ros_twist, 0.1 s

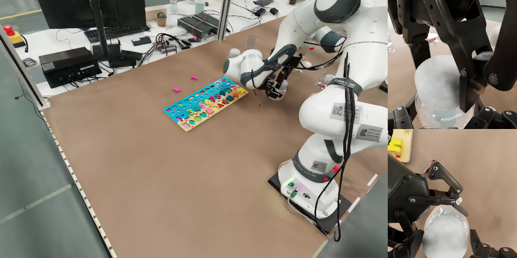R 376 166 86, 0 0 -100, 22 -97 -1, 74. L 372 163 40, -49 -76 -42, -84 54 0, 76. Camera -45 1146 775, 48 -46 -75, -62 -78 8

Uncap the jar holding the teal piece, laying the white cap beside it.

right_twist: {linear: {x: 0.000, y: 0.000, z: 0.000}, angular: {x: -0.02, y: -0.03, z: 0.01}}
right_gripper: {position: 0.033}
left_twist: {linear: {x: 0.000, y: 0.000, z: 0.000}, angular: {x: 0.00, y: 0.00, z: 0.00}}
left_gripper: {position: 0.036}
